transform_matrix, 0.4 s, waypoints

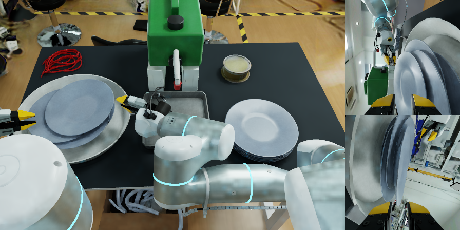R 707 185 112, 49 83 -28, -7 36 93, 24. L 638 465 115, 38 -90 -23, -14 19 -97, 23. Camera 57 38 845, 63 -2 -78, -2 -100 1
right matrix: -0.868 -0.073 0.491 0.707 0.437 0.358 0.825 0.185 -0.236 0.931 -0.279 0.112; gripper: 0.024
left matrix: -0.913 -0.137 0.384 0.638 -0.404 0.186 -0.896 0.465 0.052 -0.973 -0.225 0.115; gripper: 0.023

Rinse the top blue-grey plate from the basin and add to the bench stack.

right matrix: -0.866 -0.062 0.496 0.711 0.444 0.358 0.821 0.187 -0.228 0.932 -0.283 0.110
left matrix: -0.910 -0.143 0.388 0.637 -0.409 0.180 -0.894 0.469 0.058 -0.973 -0.222 0.113; gripper: 0.024
